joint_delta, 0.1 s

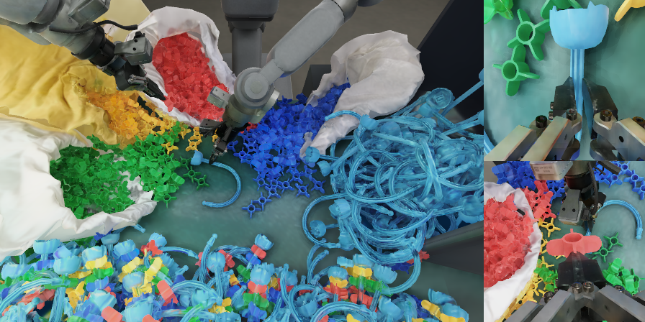R joints -113 -60 58 56 76 8 -82, 581 -210 279, -8 45 -89, 99 15 -1, 2. L joints 151 84 -95 -62 -43 16 35, 618 -121 21, 22 -43 -88, -92 21 -34, 9. Camera 983 -26 757, -45 0 -89, -1 100 0

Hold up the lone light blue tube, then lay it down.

R500521505510531483515498 L472491492480492516518491
